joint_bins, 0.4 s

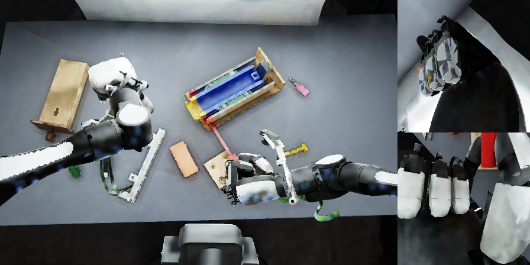R joints -60 -66 63 -69 50 -107, 328 -70 44, 43 27 -86, 51 -86 -1, 16, tips 39 92 67, 40 51 74, 25 72 4, 39 72 -9, 55 69 -26. L joints 18 -70 55 71 80 -36, 469 181 130, 27 -44 -85, 86 51 1, 74, tips 24 -120 73, 30 -23 76, 17 -69 6, 32 -69 -7, 46 -70 -20. Camera 155 8 867, 29 2 -96, 0 -100 -2

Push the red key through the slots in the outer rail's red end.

132 126 131 124 128 134 0 128 128 128 128 128 128 128 128 128 128 128 128 128 128 128 128 128 128 128 128 128 207 128 128 128 128 128 128 128 128 128 128 128 128 128 128 128
